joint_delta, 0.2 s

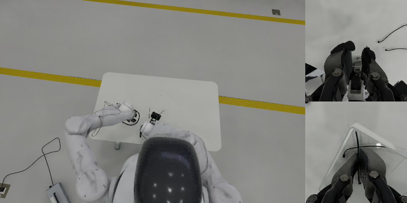R joints -24 -108 -47 -44 100 43 -16, 420 56 13, 31 -5 -95, -35 -93 -7, 0. L joints 15 -53 22 -80 -102 40 16, 470 195 105, 21 -12 -97, 84 -49 24, 10. Camera 26 37 1359, 42 3 -91, 10 -99 2

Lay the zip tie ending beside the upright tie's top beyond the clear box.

R548526528427530514459499 L500500500500500500500499
